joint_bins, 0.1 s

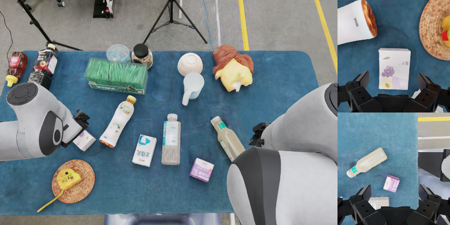R joints 0 -39 0 -154 -1 113 45, 326 -252 301, -3 -2 -100, -100 -2 3, 85. L joints -3 7 11 -151 -3 158 92, 420 317 70, -1 1 -100, -81 59 1, 85. Camera 223 -39 846, 37 2 -93, 8 -100 1

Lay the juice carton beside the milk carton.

128 128 128 128 128 128 128 255 128 132 127 128 126 131 130 255
